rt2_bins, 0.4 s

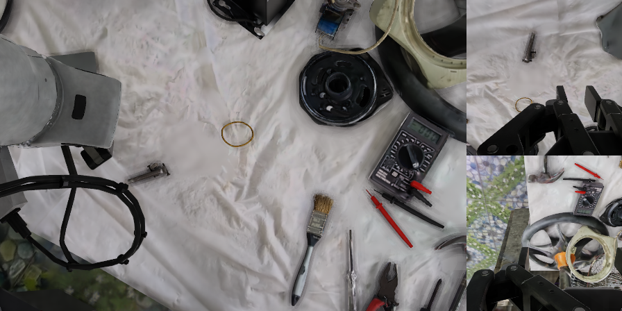R 345 -333 386, 44 0 -90, -1 100 0, 88. L 336 190 196, 18 -4 -98, 48 87 5, 26. Camera 250 -46 886, 18 9 -98, 46 -89 0

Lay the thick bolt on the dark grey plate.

0 128 128 128 128 128 128 0 127 106 98 133 139 110 180
